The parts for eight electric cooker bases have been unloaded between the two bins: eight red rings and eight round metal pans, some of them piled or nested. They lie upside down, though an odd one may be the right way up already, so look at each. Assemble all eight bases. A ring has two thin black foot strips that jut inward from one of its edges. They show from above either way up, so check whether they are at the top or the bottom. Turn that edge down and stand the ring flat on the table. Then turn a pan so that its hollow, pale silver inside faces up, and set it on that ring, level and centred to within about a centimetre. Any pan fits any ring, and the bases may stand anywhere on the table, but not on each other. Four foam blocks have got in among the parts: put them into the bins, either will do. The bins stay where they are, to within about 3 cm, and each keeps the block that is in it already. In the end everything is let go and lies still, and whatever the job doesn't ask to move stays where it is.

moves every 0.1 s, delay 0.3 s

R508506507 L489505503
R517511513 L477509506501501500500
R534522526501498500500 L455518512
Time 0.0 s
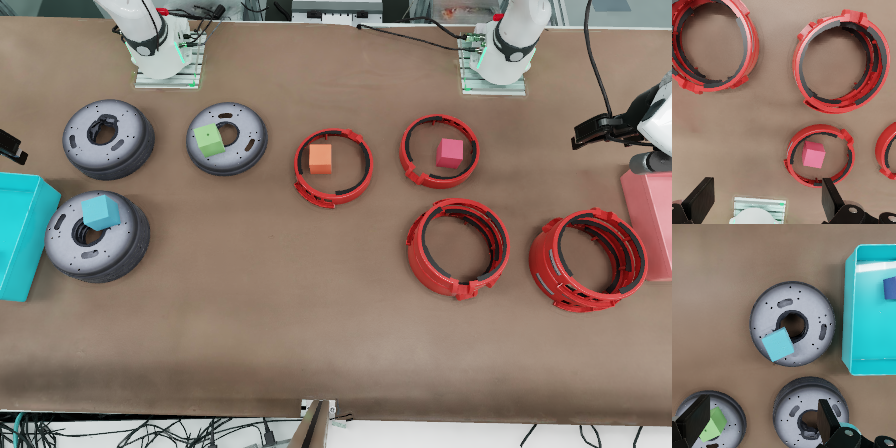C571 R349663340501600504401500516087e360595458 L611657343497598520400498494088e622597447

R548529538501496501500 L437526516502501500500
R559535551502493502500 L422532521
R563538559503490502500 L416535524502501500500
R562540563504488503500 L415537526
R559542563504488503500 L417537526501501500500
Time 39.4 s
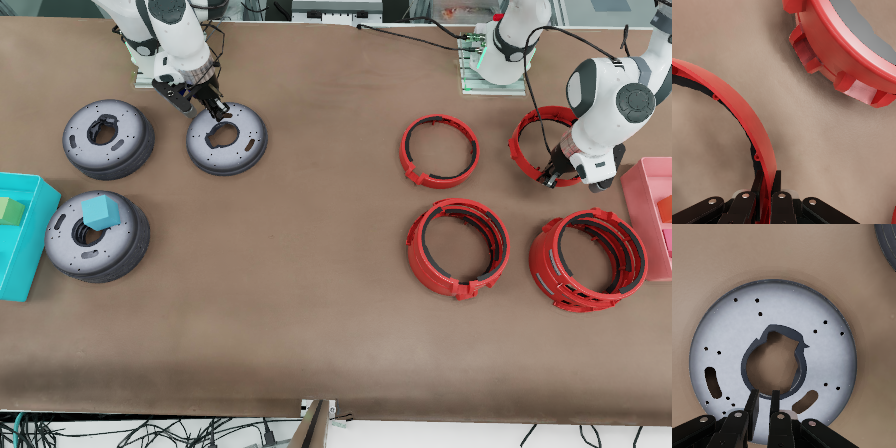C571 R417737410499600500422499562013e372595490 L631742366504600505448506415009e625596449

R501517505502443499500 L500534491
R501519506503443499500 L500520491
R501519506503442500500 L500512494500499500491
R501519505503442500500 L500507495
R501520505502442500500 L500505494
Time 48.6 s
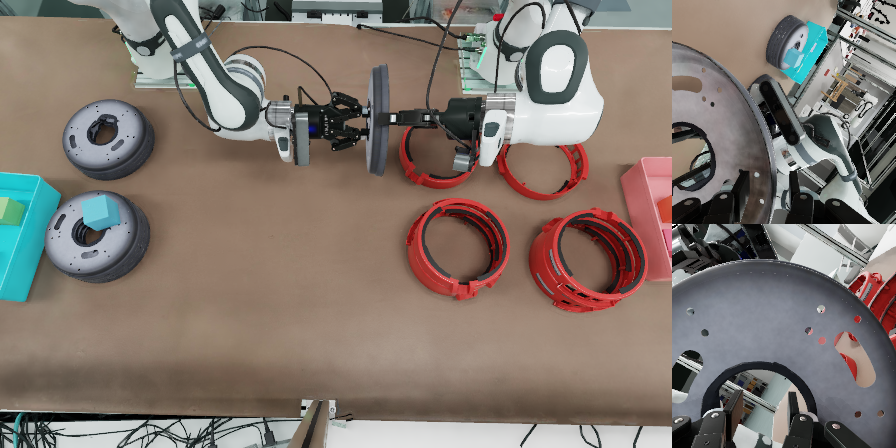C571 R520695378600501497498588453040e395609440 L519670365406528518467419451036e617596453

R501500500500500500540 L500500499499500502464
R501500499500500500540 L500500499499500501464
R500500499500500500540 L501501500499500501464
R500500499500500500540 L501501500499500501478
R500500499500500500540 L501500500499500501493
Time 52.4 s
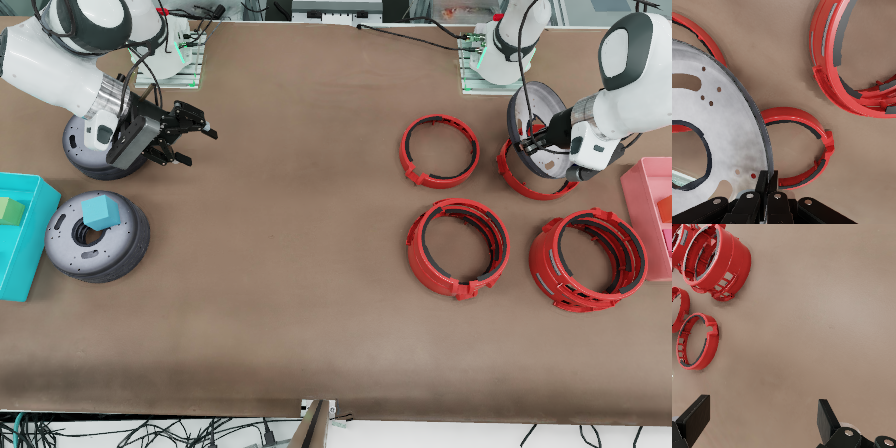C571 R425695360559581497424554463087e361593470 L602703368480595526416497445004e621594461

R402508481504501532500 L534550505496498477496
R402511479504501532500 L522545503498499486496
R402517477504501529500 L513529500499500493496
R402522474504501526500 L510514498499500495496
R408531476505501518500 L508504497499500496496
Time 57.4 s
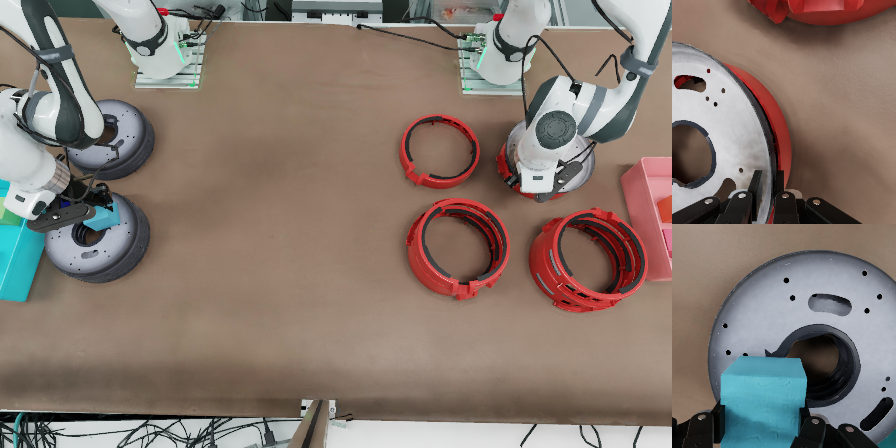C571 R349738343499600501405499467054e361602439 L622750372526595517427531440020e623600439

R492462498499495500490 L493458486501505503500
R482448497500489500490 L493440479502511505500
R460444493501478500490 L498428465502523510527
R441446489501470501490 L504424455502532513527
R424456484501465502490 L511427446502538515527
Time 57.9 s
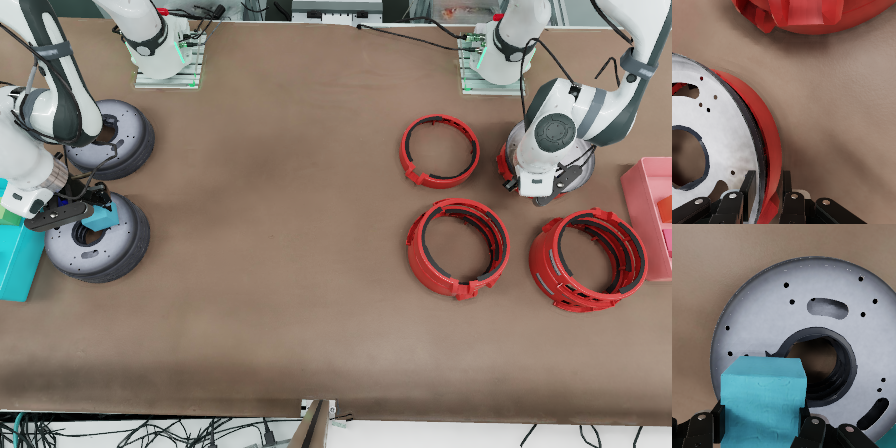C571 R349735342499600500406499465054e360601441 L620746368525595516425530441025e623600439

R416467481501463502490 L518433440502540516516
R413478479502462502490 L520443436501543516500
R413487475502463502490 L520451433500544517500
R413497471503462501490 L515468439500543515500
R413504469503461501490 L511483445500540514500
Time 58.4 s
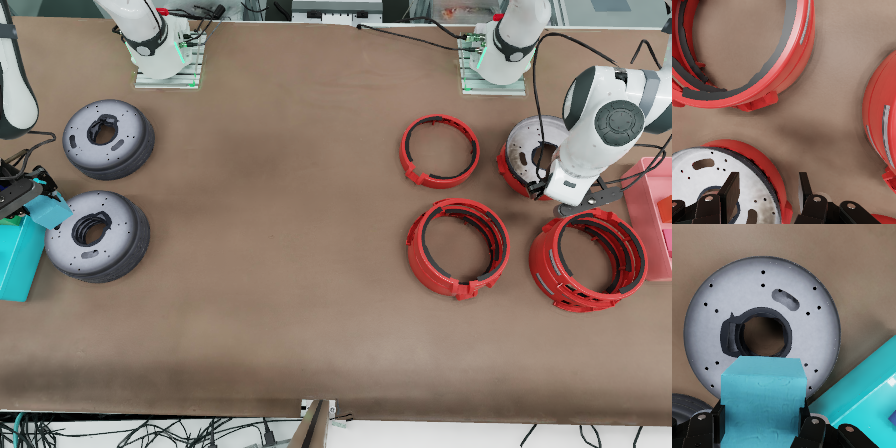C571 R327718339500600498428498431054e355600444 L624721346517598507404518479052e623598445

R421514470503461501490 L504503461501530511500
R428520471503463502490 L500517474501520509500
R451527476503474501490 L496516487501511507500
R470530481503483501490 L494509493501506506500
R487521486503491500490 L494500497500504505500
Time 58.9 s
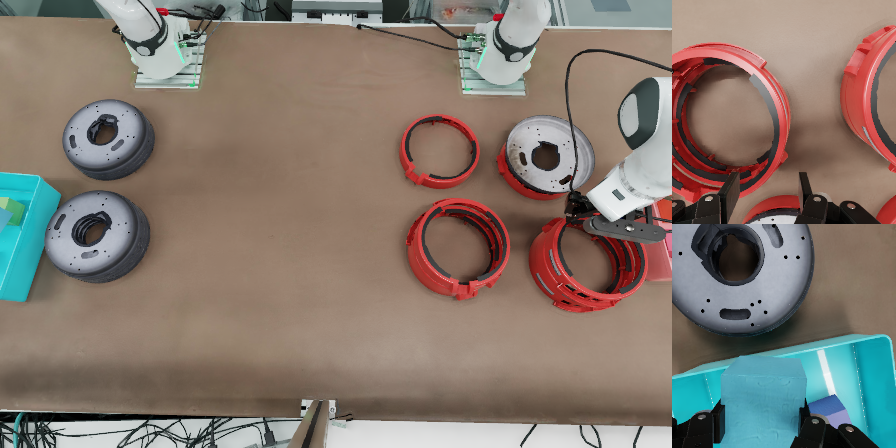C571 R295717333500600496471496404054e347606435 L632711326506600499404506527052e628600439

R495510489502496500490 L494494498499503505500
R498500490 L495492499499502505500
R497496492 L495493500499502504500
R496495494 L497494501500501503500
R496497495 L498495503
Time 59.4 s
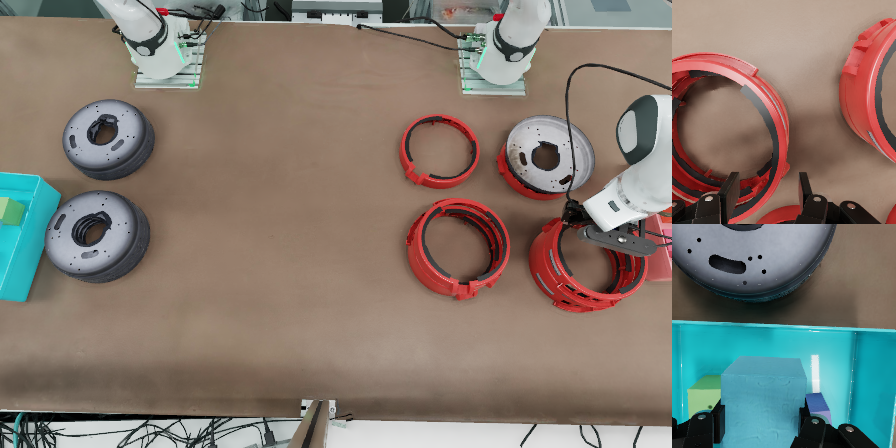C571 R286726329500600499490499401054e341614426 L631715323503600500406503533052e629603434

R497498497 L498496503
R497500498 L499497504
R498502499 L499498504
R498502500 L500499504
R498502501 L500500504
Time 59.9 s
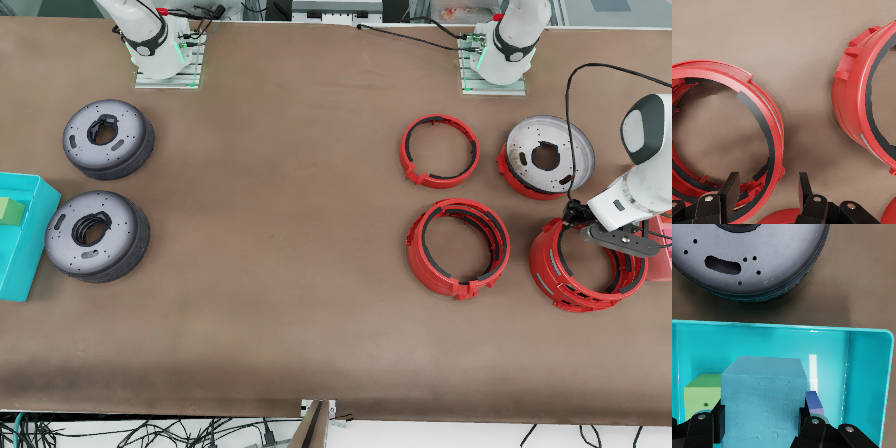C571 R285724328500600498490498400054e341614426 L631714322500600500406500534052e630602434

L500500503
R499499502 L500501502
R500498501 L500501502
R500498501
R500499501
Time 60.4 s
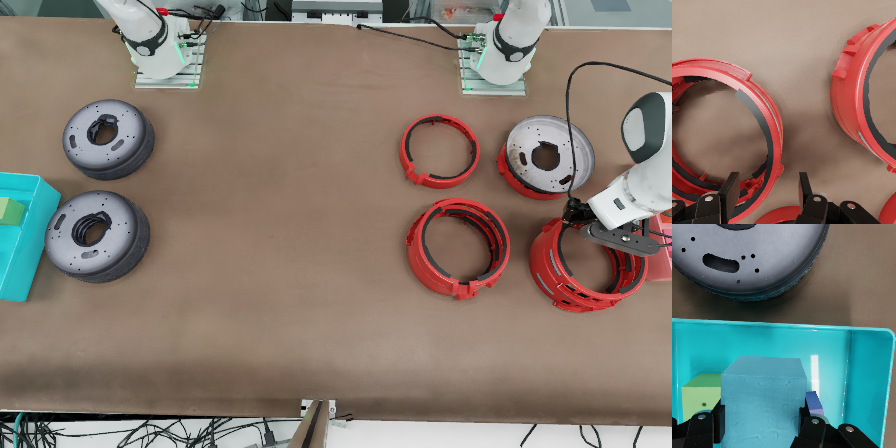C571 R285725327500600499490499400054e341615425 L630714323500600500406500534052e630602434

R500499502
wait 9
R500511500 L501512499
R499522499499500501490 L501524499
R499545498 L501544498
R497566496 L502561496
R498576494 L503565494
R498578493 L503562492
R500563491 L503550491
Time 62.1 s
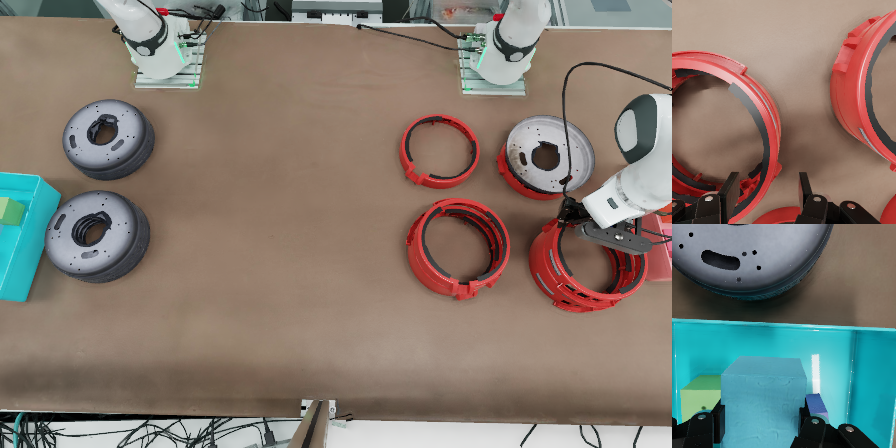C571 R285730328499600499490499400054e340616424 L630719325499600500406499534052e630603433

R500548490 L503539490
R502527491498500498490 L502524490
R502513492498500497490 L503514491499500497500
R502505491497500497490 L503507491499500497500
R501503490497500498490 L503505491499500497500
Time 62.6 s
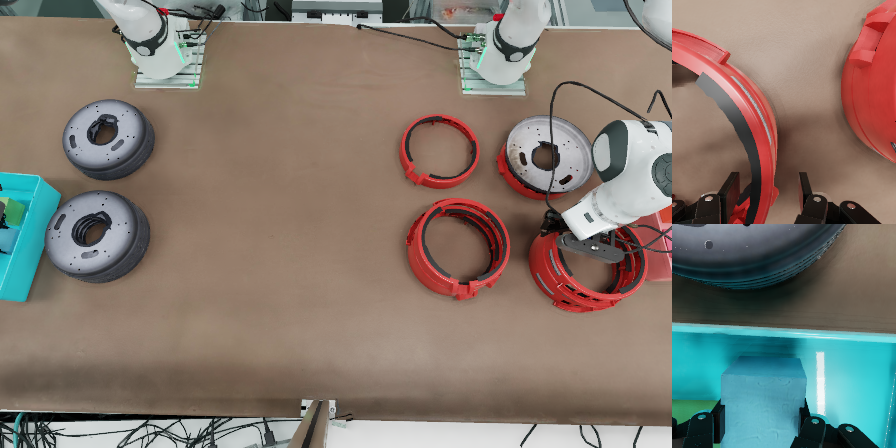C571 R284754330497600501491501400054e338625416 L630738325497600501406497533052e632607426

R501503491497500497490 L503505491499500497500
R502503491497500497490 L503505491499501497500
R502503491497501497522 L502505492499501498460
R502503492497501497522 L501504493499500499460
R500504493498500498522 L501504494500500500460
